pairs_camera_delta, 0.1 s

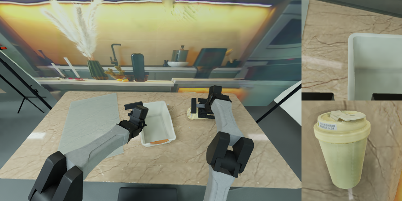R 397 68 738, 15 27 95, 11 -96 26, 74. L -70 134 690, -7 -15 99, 98 -18 4, 9. Camera 700, -1 -70 -72

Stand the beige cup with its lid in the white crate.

R: position x=+8 y=+11 z=+23 rotation rx=-0.5 ry=-0.9 rz=-1.0 | L: position x=-11 y=+1 z=-5 rotation rx=+0.3 ry=-1.8 rz=-1.2 grip=-9
